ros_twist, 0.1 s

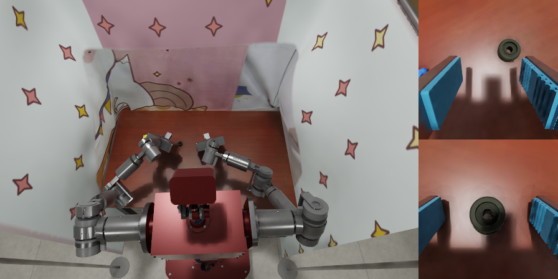R 514 -26 19, 48 12 -87, 25 -97 1, 72. L 502 168 63, 44 -25 -86, -50 -86 0, 48. Camera -135 -44 1257, 48 0 -88, -3 -100 -2

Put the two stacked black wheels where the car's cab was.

right_twist: {linear: {x: -0.002, y: -0.037, z: 0.089}, angular: {x: 0.02, y: -0.01, z: 0.02}}
right_gripper: {position: 0.074}
left_twist: {linear: {x: -0.002, y: -0.116, z: 0.002}, angular: {x: 0.00, y: 0.00, z: 0.00}}
left_gripper: {position: 0.047}
